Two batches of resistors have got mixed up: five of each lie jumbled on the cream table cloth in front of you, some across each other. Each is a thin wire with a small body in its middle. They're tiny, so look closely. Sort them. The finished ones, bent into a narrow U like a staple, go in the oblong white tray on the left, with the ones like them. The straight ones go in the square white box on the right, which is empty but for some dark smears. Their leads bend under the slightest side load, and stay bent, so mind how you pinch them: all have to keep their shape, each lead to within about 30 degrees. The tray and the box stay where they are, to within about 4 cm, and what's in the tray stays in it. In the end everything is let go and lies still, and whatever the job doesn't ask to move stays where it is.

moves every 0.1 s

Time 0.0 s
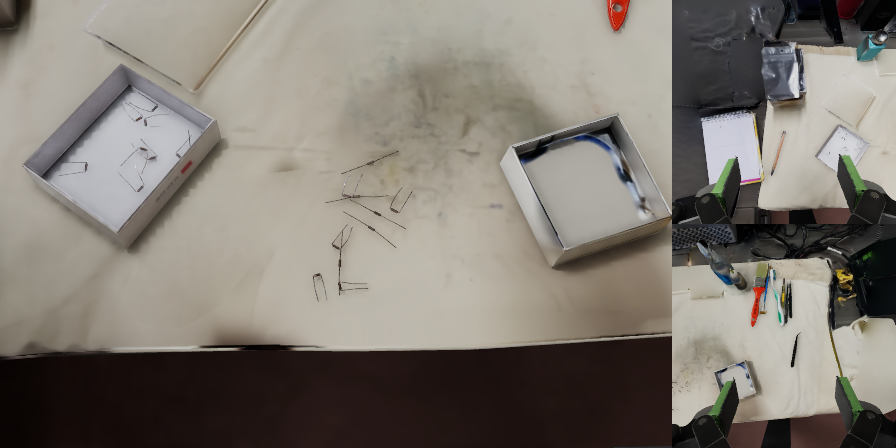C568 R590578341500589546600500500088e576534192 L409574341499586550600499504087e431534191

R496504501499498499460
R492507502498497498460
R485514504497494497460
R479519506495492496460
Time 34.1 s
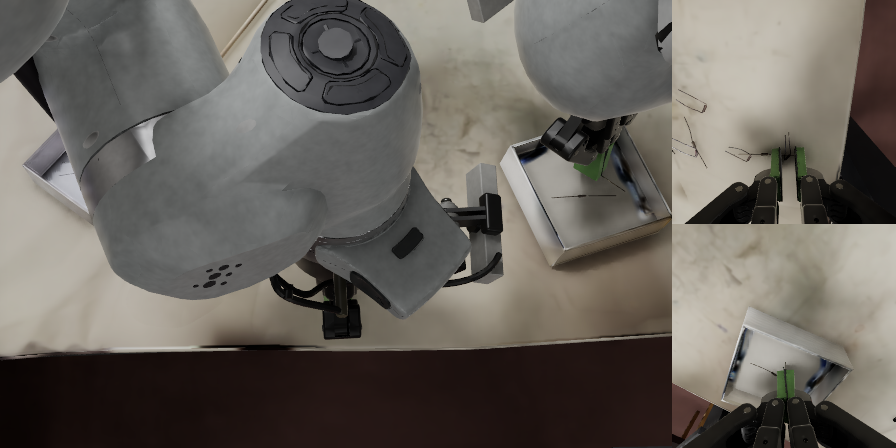C568 R550664329506598483571508570001e570508270 L498671305499600500504500400014e445511273

hold
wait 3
R500500500500500500514 L501501500500500499485
R500500500500500500512 L500501500500500499485
R500500500500500500512 L500501500500500499485
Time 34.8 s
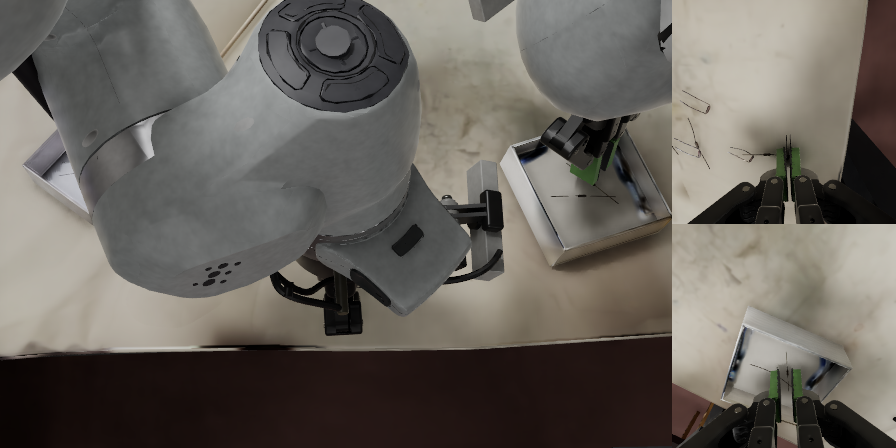C568 R550664329506598483571508570013e570508270 L498671305500600501504501400006e445511273

L499501498499500500494
L499495498499500500494
L500489498499500500494
L496477500
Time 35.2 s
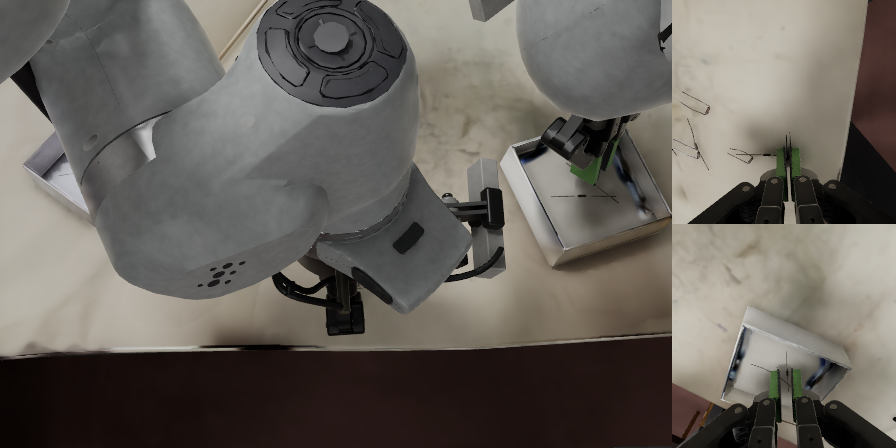C568 R550664329506598483571508570012e570508270 L499671305501600499505499400006e445511273

L491465502
L476463511
L462463520503502502494
L456469520503501503494
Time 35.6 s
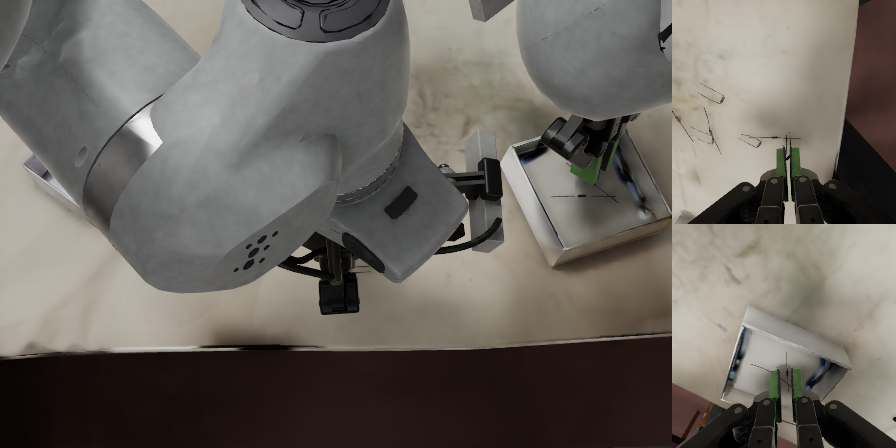C568 R550664329506598483571508570012e570508270 L496664307502600497504497400006e442509265

L449477521502501502494
L447482520
L445485521500500501494
L456488514
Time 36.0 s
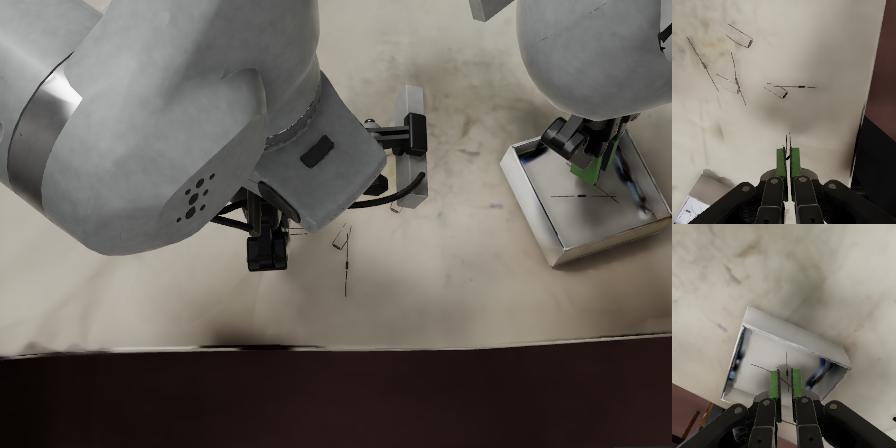C568 R550664329506598483571508570012e570508270 L483661314500600498504498400006e438507259

L457488514
L457488514499501501494
L452487516
L460487513
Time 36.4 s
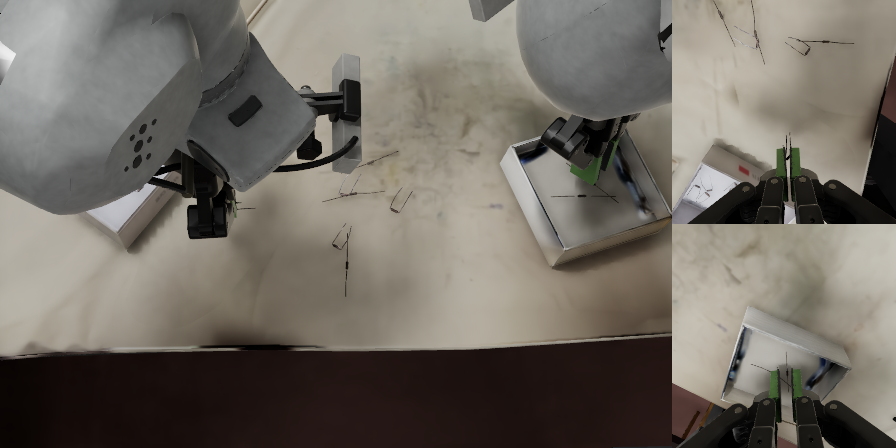C568 R550664329506598483571508570012e570508270 L473661320500600496505496400006e435507258

L458488513499501501494
L456490514
L455491514
L453492516499502501494
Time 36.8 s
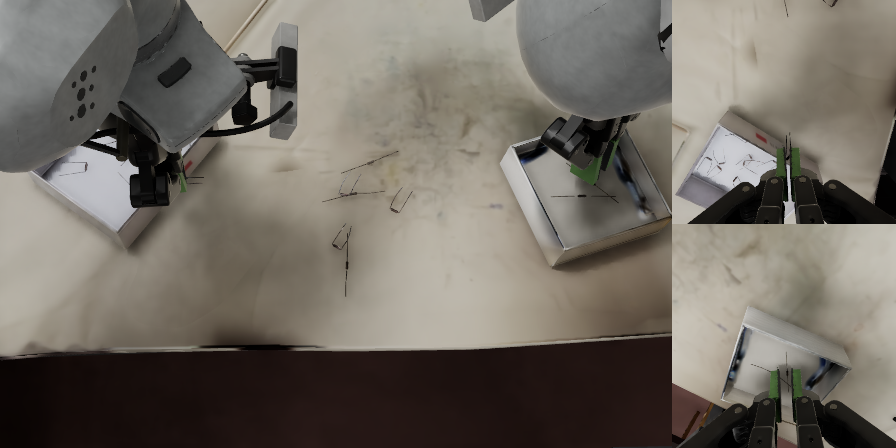C568 R550664329506598483571508570012e570508270 L462660325500600495506495400006e433507259

L453493515498502501494
L458493513498502502494
L463494512497502502494
L471495511497502501494
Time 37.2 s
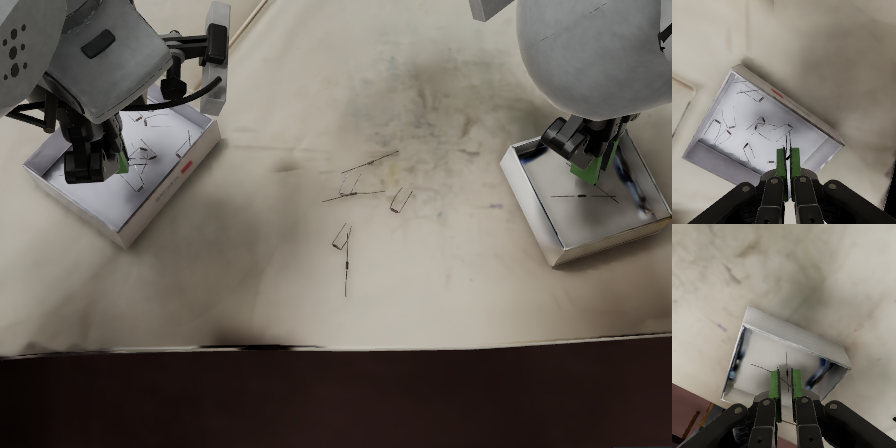C568 R550664329506598483571508570012e570508270 L451660329499600494506494400006e431507260

L476496510497502501494
L481500508496502501494
L484503506496502501494
L488506505495502500494
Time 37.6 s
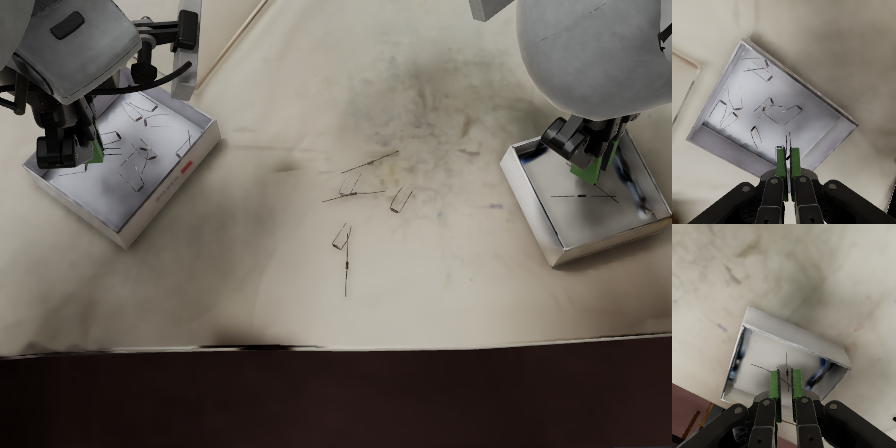C568 R550664329506598483571508570012e570508270 L446660331498600492506493400006e430507262

L490507503495502500494
L492508502495502500494
L494507502496502501494
L495506501496502501494
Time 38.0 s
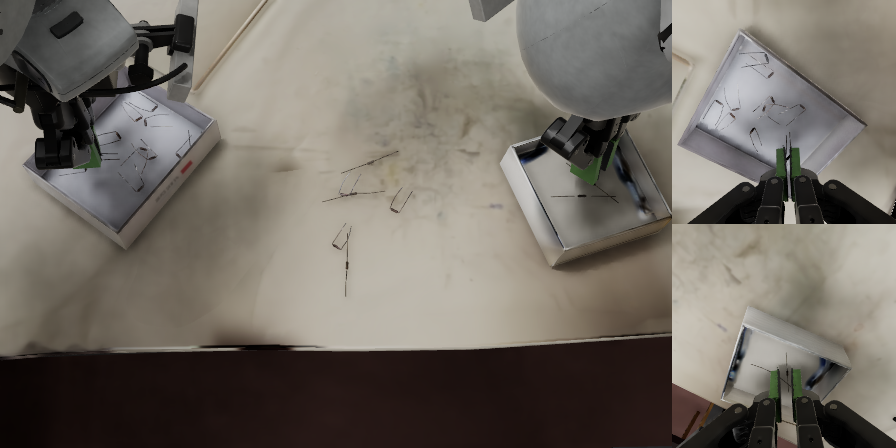C568 R550664329506598483571508570012e570508270 L444664332497599489505489401006e430508268

L496505501497502500494
L496504501
L496504501
L495501502
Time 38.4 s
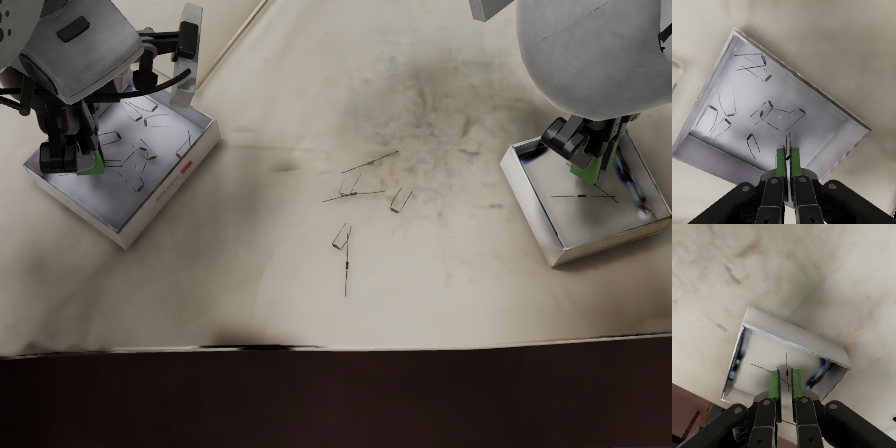C568 R550664329506598483571508570012e570508270 L445667331497599486505486401006e430509272

L495499503
L496497503
L496496503
L496496503
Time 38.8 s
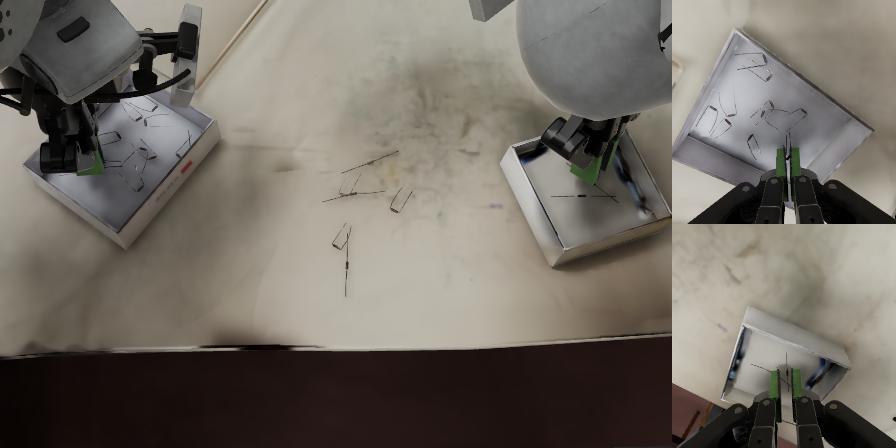C568 R550664329506598483571508570012e570508270 L444667332497599486505486401006e430509273

L496496502
L497497501
L499497499
L500497498
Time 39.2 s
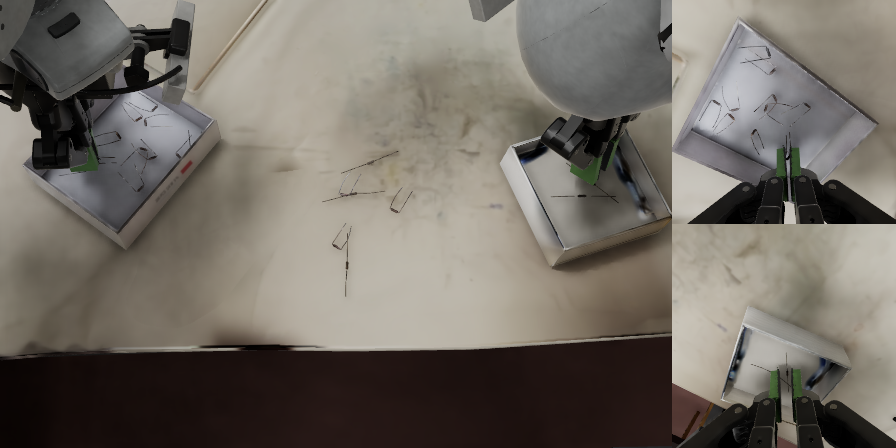C568 R550664329506598483571508570012e570508270 L443667332498599486504486401006e430509273

L501497498
L501497498
L501497498
L500497498
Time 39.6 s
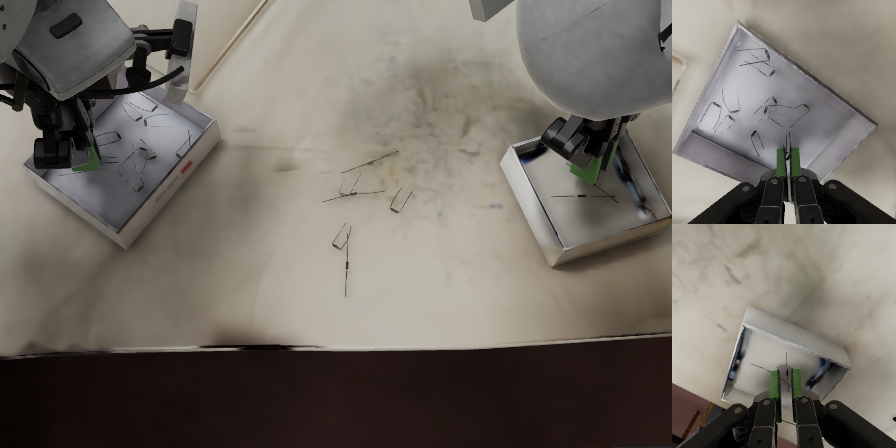C568 R550664329506598483571508570012e570508270 L444667332497599487504487401006e430509273

L500498498
L499498498
L499499498
L500500498
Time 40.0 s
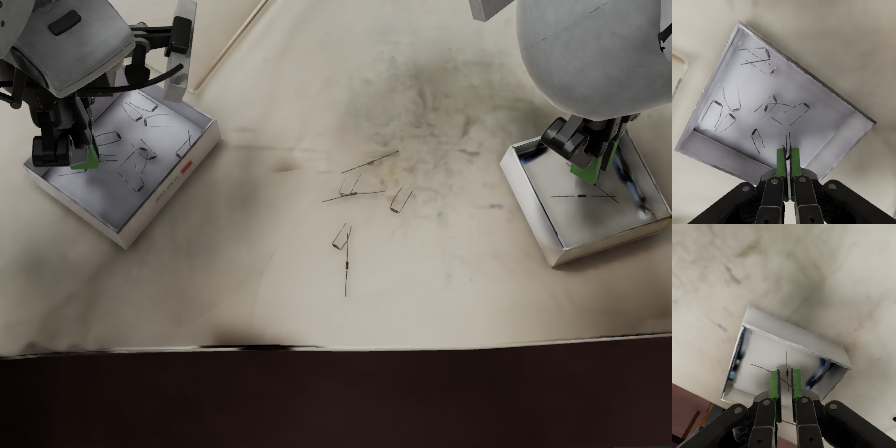C568 R550664329506598483571508570012e570508270 L443666332497599486504487401006e430509272

L500501498
L500501498
L500501498
hold
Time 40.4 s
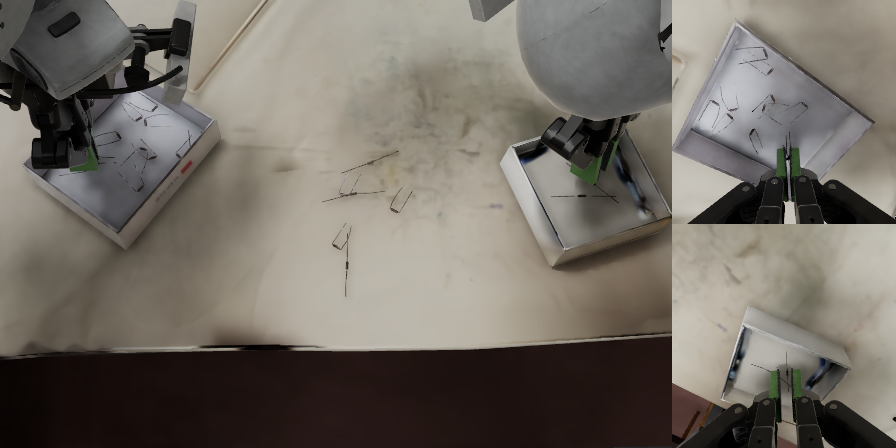C568 R550664329506598483571508570012e570508270 L443666332497599486504486401005e430509272

hold
hold
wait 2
R499494500 L501500501500499500516
R499488500 L501500501500499500516
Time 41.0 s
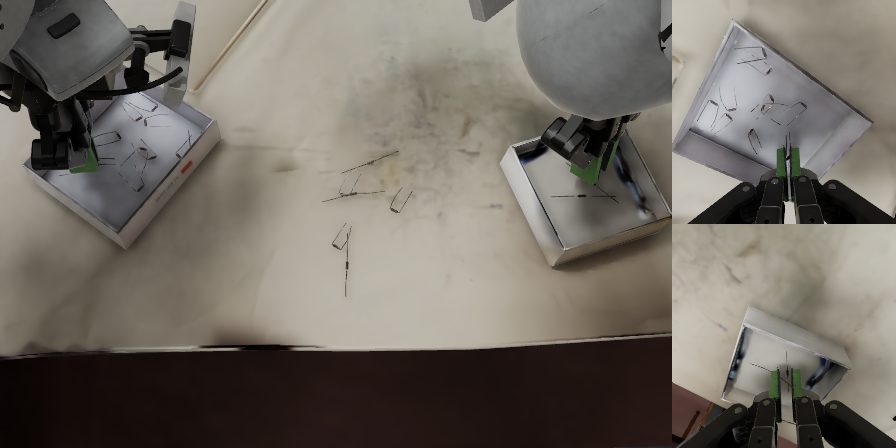C568 R550663328506598483571508570012e570508269 L443666332497599486504486401010e430509272

R489483496 L501500501500499500516
R479479493 L501500501500499500507
R466484489501503500500
R457489485502506499500
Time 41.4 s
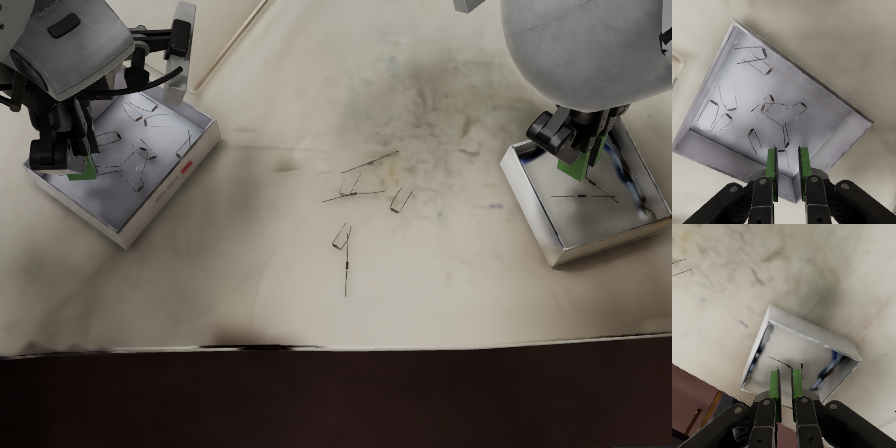C568 R545658327505598483571508570012e572507264 L443666332497599486504486401021e430509272

R458495484502507499500
R457500483502509498500
R457503483502510498500
R455504484502511499500
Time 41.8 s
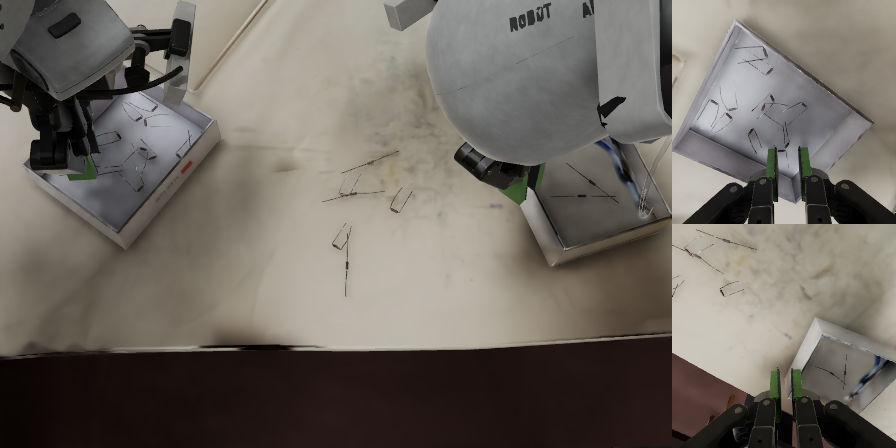C568 R532657321505599484575506566012e570507261 L443666332497599486505486401021e430509272

R464504490502509499500
R463505491503510499500
R460507491503511499500
R453509490503512499500
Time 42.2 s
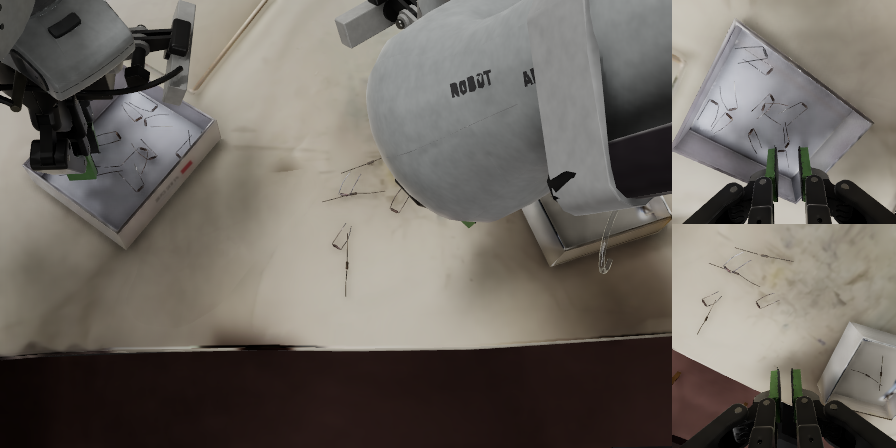C568 R523657316505599487580504560012e568507260 L443666332497599486505486401021e430509272

R462509493502510500500
R459511493502511500500
R456513493502514499500
R463513495501512499500
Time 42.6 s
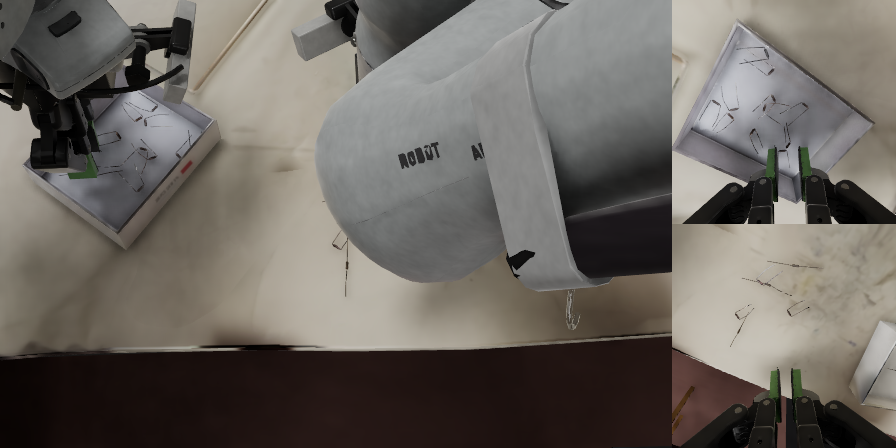C568 R515657313504599490585502553012e567507260 L443666332497599486504486401021e430509272

R462515494501513499500
R463516495501514500500
R466519496502516500500
R468521496502517500500
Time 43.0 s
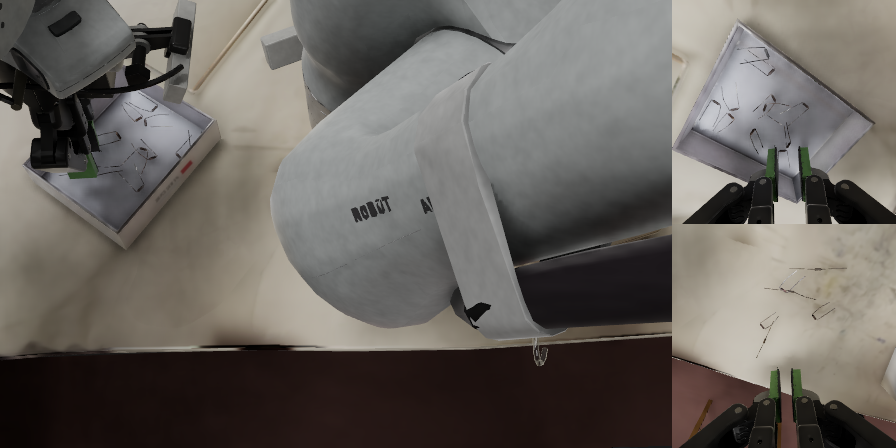C568 R506658309503600492591501540012e563508262 L443666332497599486504486401021e430509272

R474524498502517500500
R479525500502517499500
R484525502502516499500
R487524503502516499500
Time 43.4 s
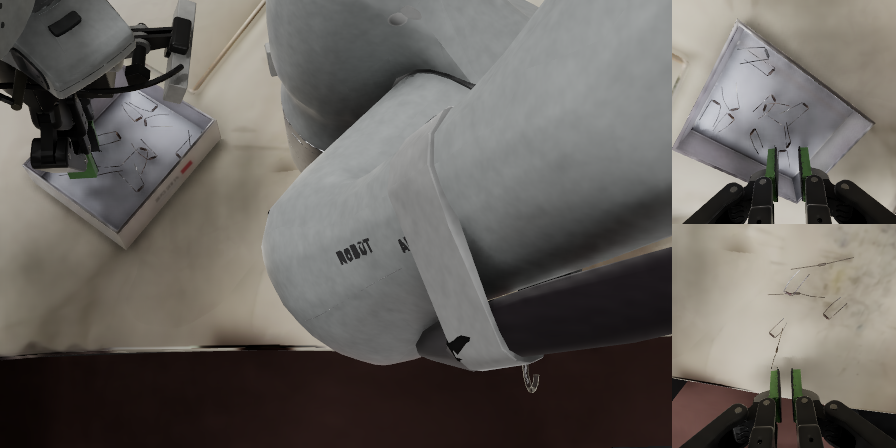C568 R502662308501600494597500525012e560509265 L443666332497599486505486401021e430509272

R489523503503516500500
R490521503503516500500
R492520502503516500500
R494519501503516500500
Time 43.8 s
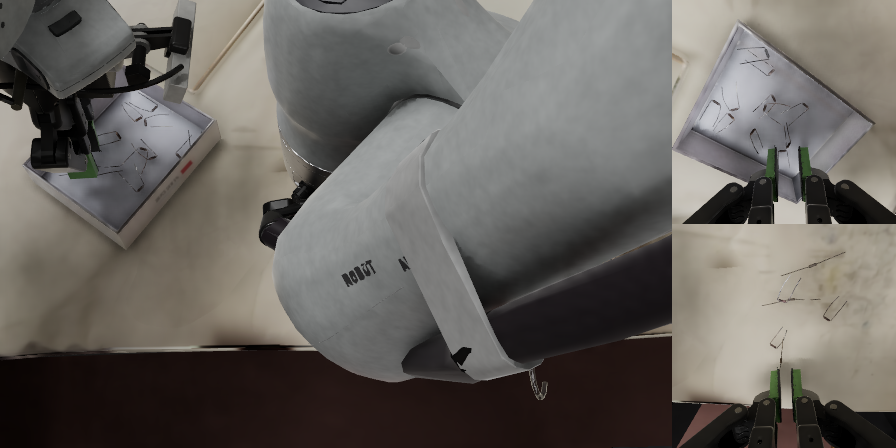C568 R501665309500600497600500509012e557510268 L443666332497599486505486401021e430509272

R495517500503514500500
R495516500503512500500
R495515499502508500500
R495515499501505500500
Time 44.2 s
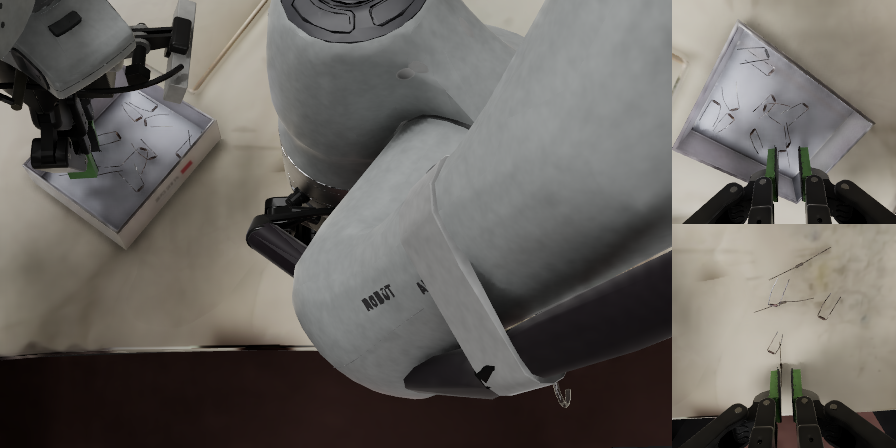C568 R501667309500600500600500498012e556510269 L443666332497599486505486401021e430509272

R495515499
R495514499
R495514499
R495514499
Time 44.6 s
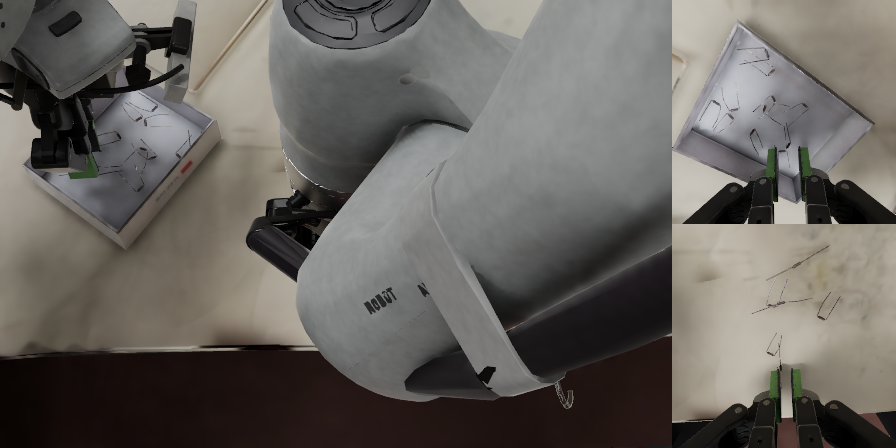C568 R501668309500600500600500497012e556510270 L443666332497599486505486401021e430509272

R495514499
R495514499
R495514499
R495513499
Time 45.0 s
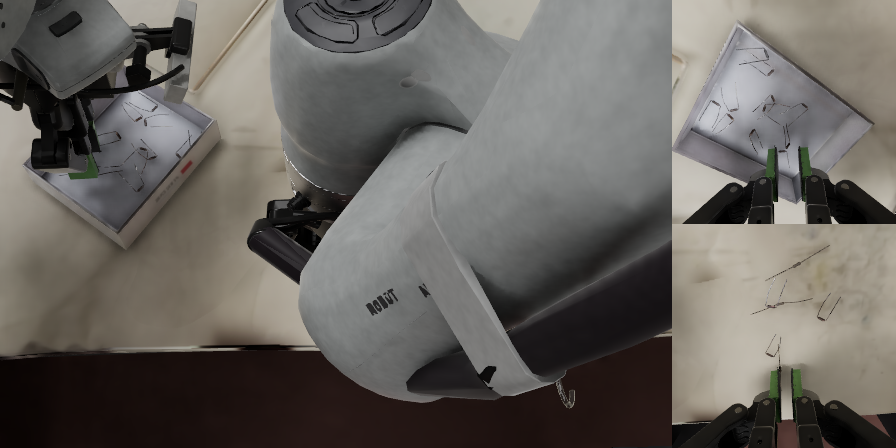C568 R501668309500600500600500497012e555511271 L443666332497599486505486401021e430509272

R495513499
R494513499
R494513499
R495512499
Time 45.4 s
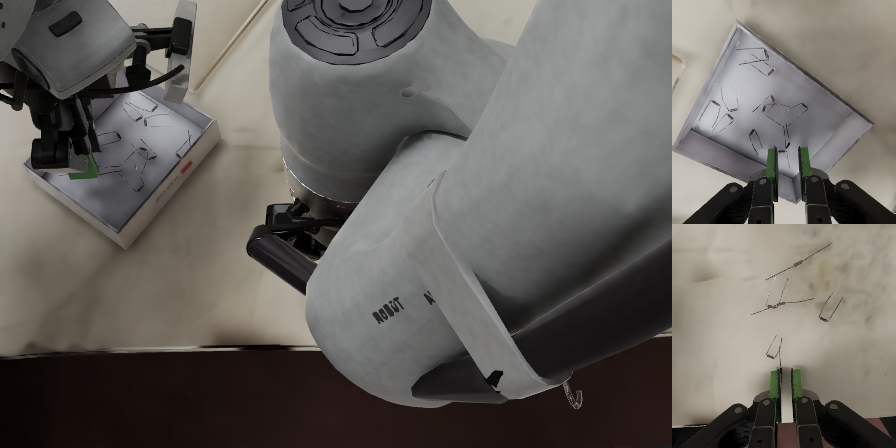C568 R501670309500600501600500496012e554511272 L443666332497599486505486401021e430509272

R496509500
R496505502
R496500503
R498500502
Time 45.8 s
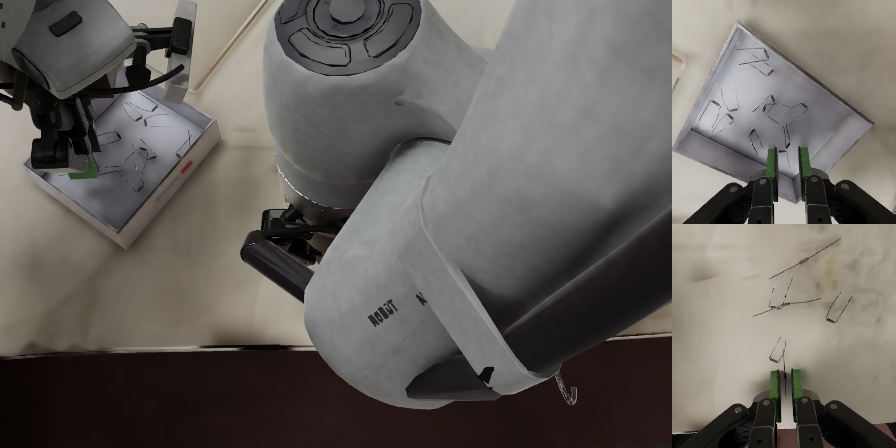C568 R500672309499600500600501496013e552512274 L443666332497599486505486401021e430509272

hold
hold
hold
hold
R501500500499500499488
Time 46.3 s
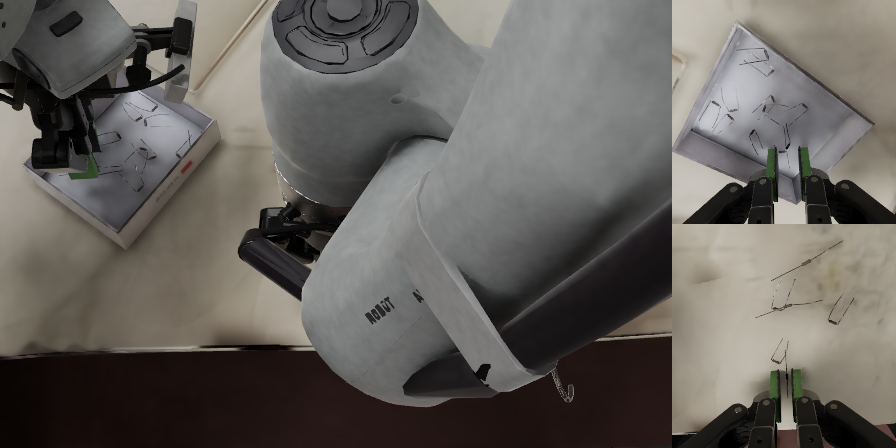C568 R499672309499600500600501496013e552512274 L443666332497599486505486401021e430509272

R500499500499500499488
R500500500500500499488
hold
R501493499 L500494500
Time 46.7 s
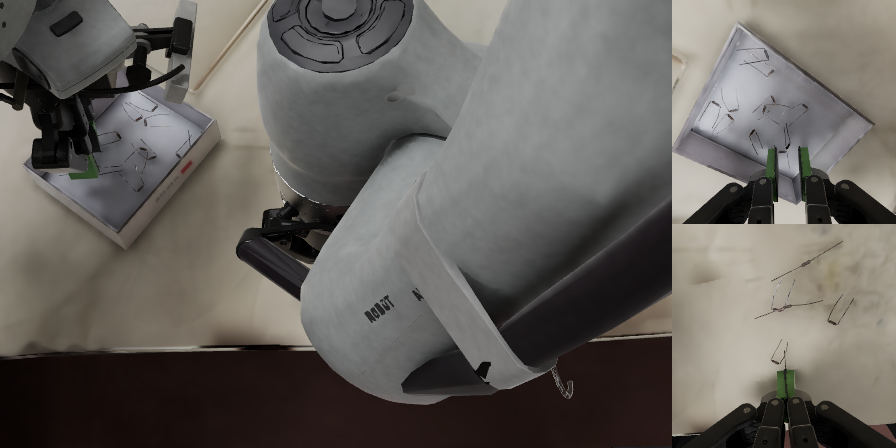C568 R499672309500600500600500496001e552512274 L444666332497599486505486401021e430509272

R501487499 L500488500
R505475500 L508481497
R508464501 L516474493
R522460504499502501500 L528475488502499501500
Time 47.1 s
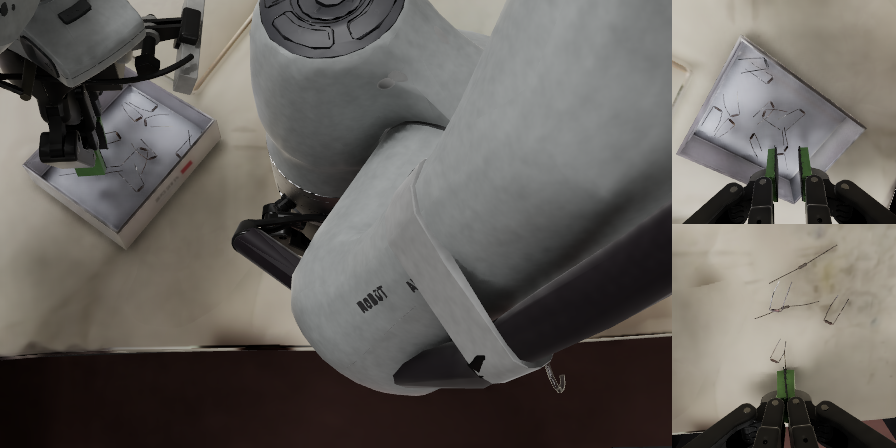C568 R500669310502600499600498495001e554512272 L447664332498599484505484401021e431508270

R535460507499503501500 L536477484503497501500
R541466506499504501500 L534483484504495502500
R549474506499506501500 L534488482504493502500
R552480505499508501500 L533491481503491502500
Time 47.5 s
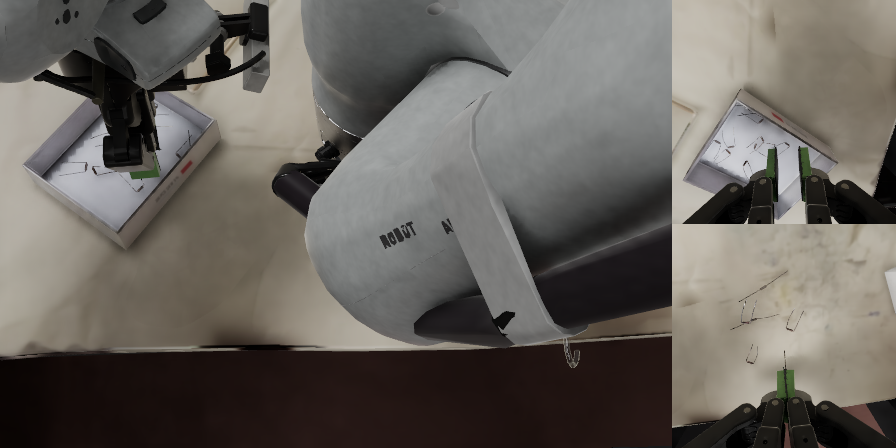C568 R509663314503600498599497490001e561508266 L460660328498599486510486402021e433507265

R555483505498509501500 L535493479503490502500
R543485502498507501500 L524493483503492501500
R541486502498507502500 L526494485504492501500
R540486501498508502500 L529495486504491501500
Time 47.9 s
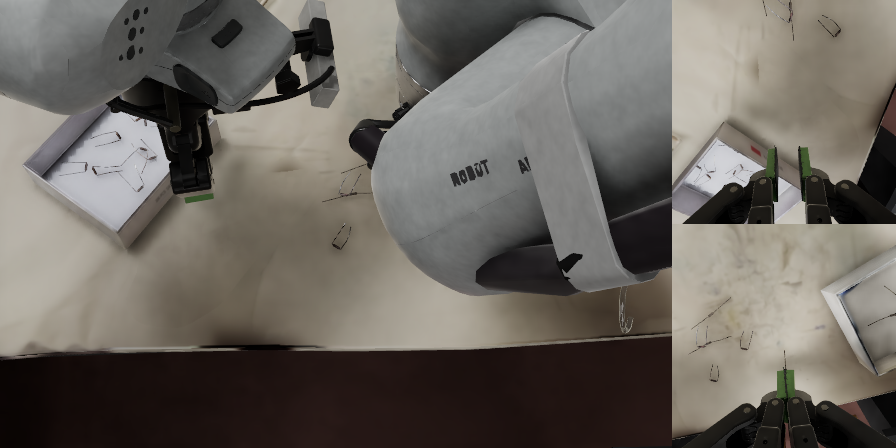C568 R522661317504600495598495481001e566507263 L470660323498599486519486403021e435507263

R543486502498509501500 L535496485505490501500
R534487500498506502500 L528496490505492501500
R533487500499507502500 L530498491505491501500
R533488500498509501500 L532500491504489500500
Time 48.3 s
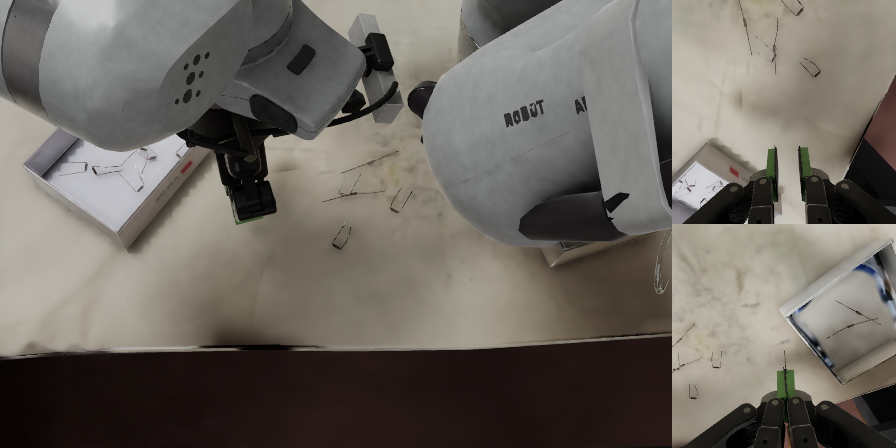C568 R531660320505600492596493472001e569507262 L480659319497599488528489405021e437508262

R531488499498508501500 L530502493504490500500
R531489500498510500500 L533504492504488500500
R531489500498512500500 L534506492504486500500
R529490500498514499500 L531508493504485500500
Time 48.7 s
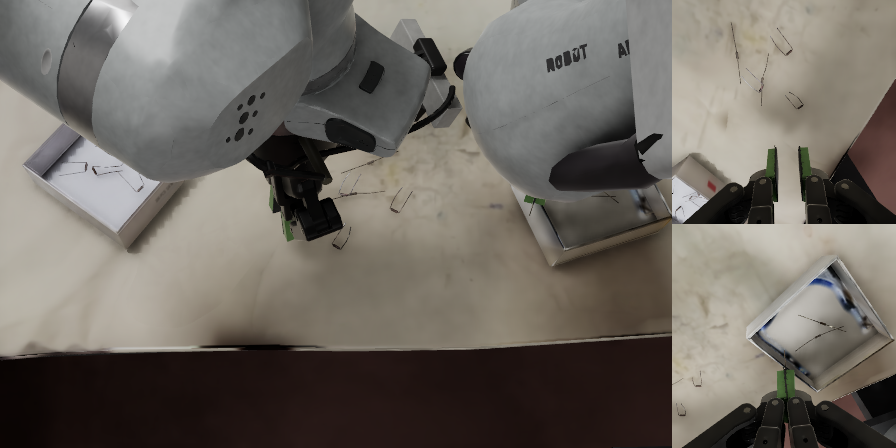C568 R540660322505599488592490462001e571507262 L490659315498599490541492409021e439508263

R527490501498516498500 L527510495504484501500
R522491501498516497500 L519513498504485501500
R518493501498516496500 L514515501504484501500
R514496501497516496500 L509516503504485500500
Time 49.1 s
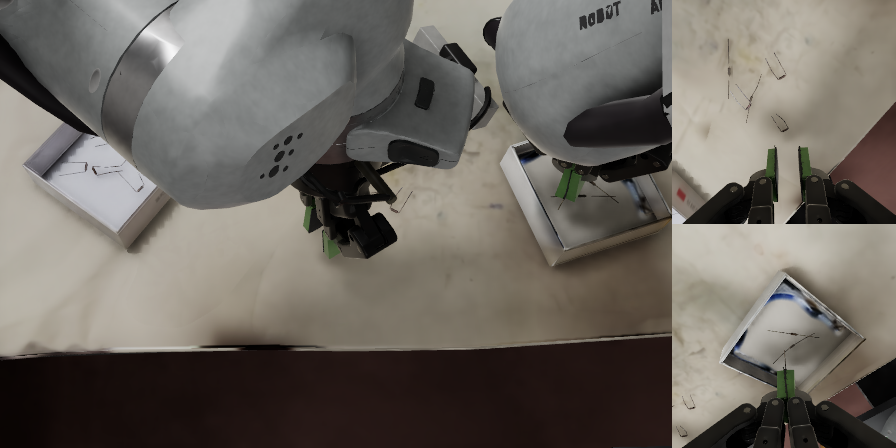C568 R546660322506599484584486447001e572507262 L496662313499600492556494417021e442509267

R511500501497516496500 L505516503505485500500
R507504501497516496500 L503515504505485500500
R505507501496516495500 L501513504505484500500
R504508500496514495500 L499511504505484500500
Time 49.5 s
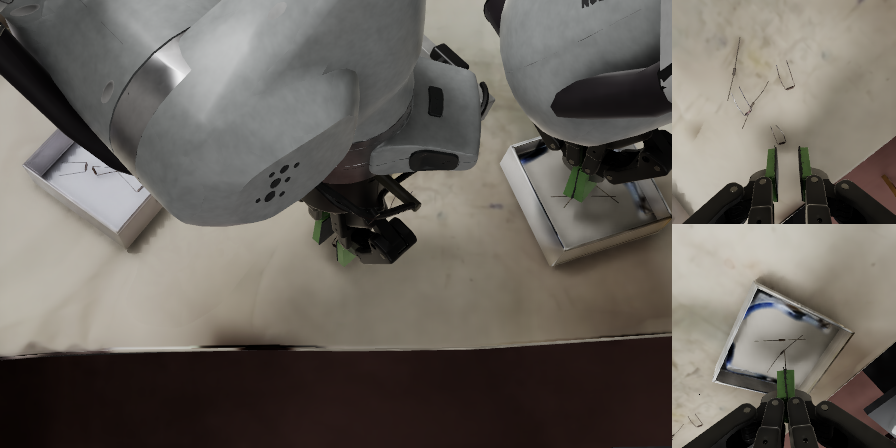C568 R548661322508598481573481435001e571507264 L498667313499600494570497428021e443511272

R503508500496512496500 L498510504505484500500
R502508501497507497500 L497508504505485500500
R501507501498504499500 L497508503505485499500
R501503501 L496506502504487499500
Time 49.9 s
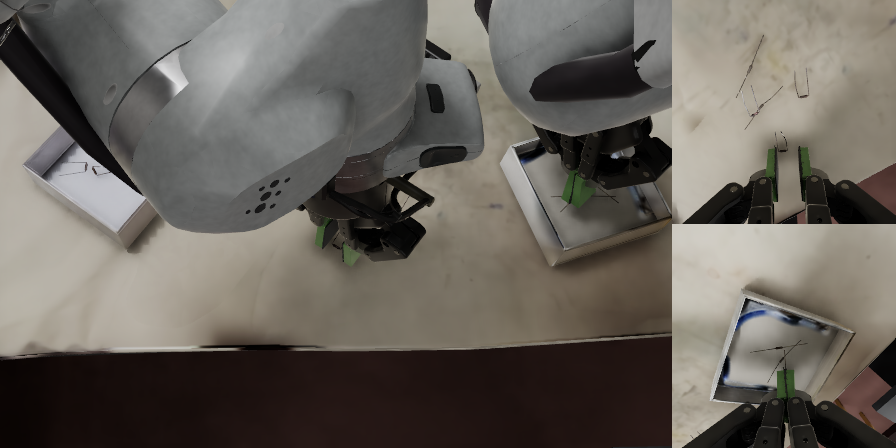C568 R548664322509597477567477430001e569508269 L499669314499600497581499442021e445512274

L496506502504489499500
L495505501503493499500
R500498500 L495504501503497499500
R500497500 L495504501503499499500
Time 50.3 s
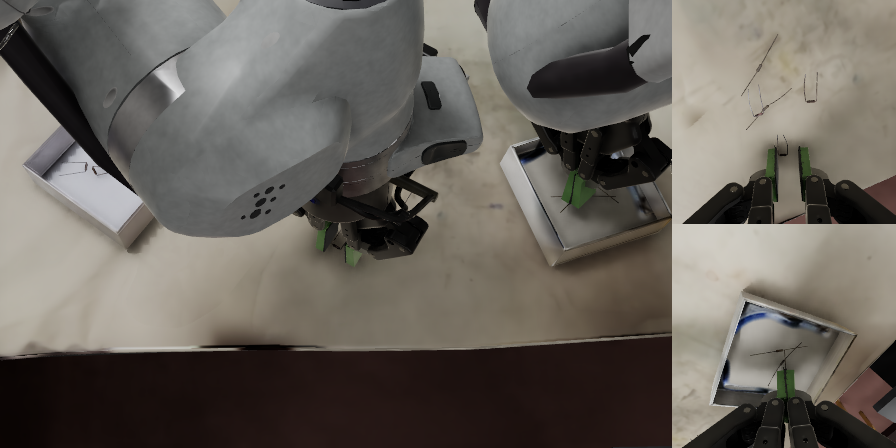C568 R548665322509597477567477430001e569508270 L499670314500600497586499448021e445512276

R500498500 L495504501503500500500
R499498500 L496503500503501500500
R499498499 L496503500
R499498499 L497502500503501499500
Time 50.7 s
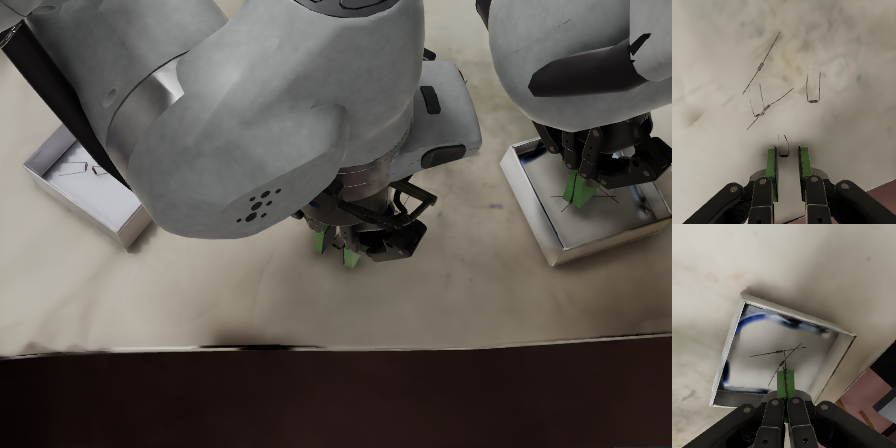C568 R548665322509597477567477429001e569508270 L498671314499600498586500449021e446512276

R499498499 L497502501
R499498499 L497503501
R499498499 L496503501
R499498499 L496503500
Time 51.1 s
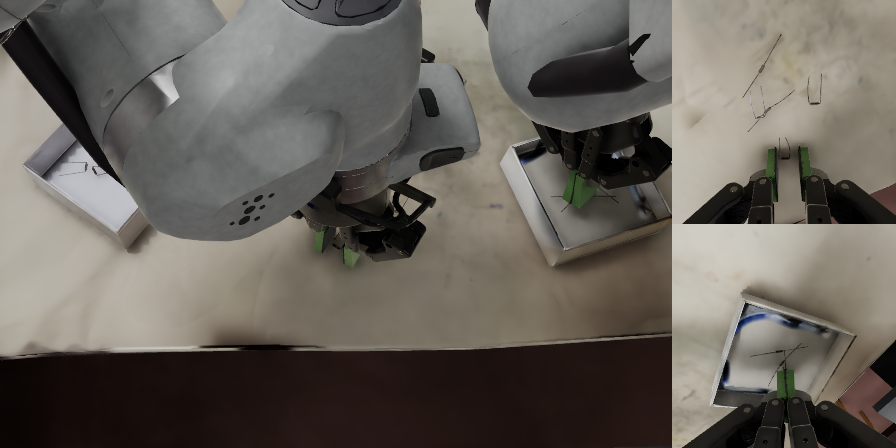C568 R548665322509597477567477430001e569508270 L498671314499600499586500449021e446513277

R499498499 L497502499
R499498499 L497501499
R499498499 L498501499
R499499498 L498501499
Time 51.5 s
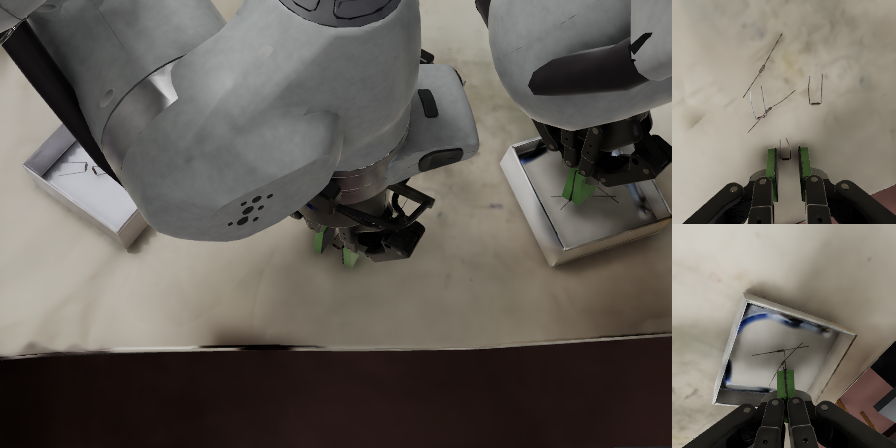C568 R548664323509597477567477429001e569508270 L498672314499600499586500449021e446513277

R500499498 L498501499
R500500497 L498501499
R500500497 L498501499
R500500497 L498501499
